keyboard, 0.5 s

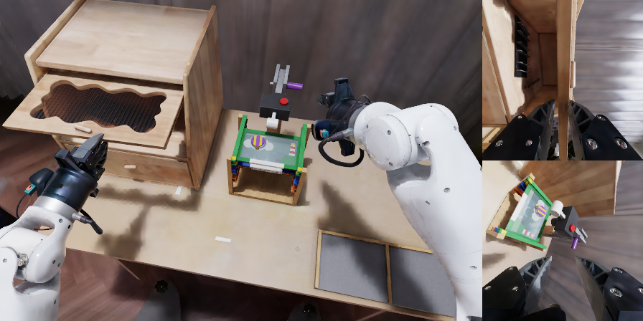R 177 495 459, -24 64 73, -20 -77 61, 40. L -295 528 403, 27 0 96, 0 -100 0, 17. Camera 861, 0 83 56, 100 0 0

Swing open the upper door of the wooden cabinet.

L> a2 f78 w4 k8 j2 z38
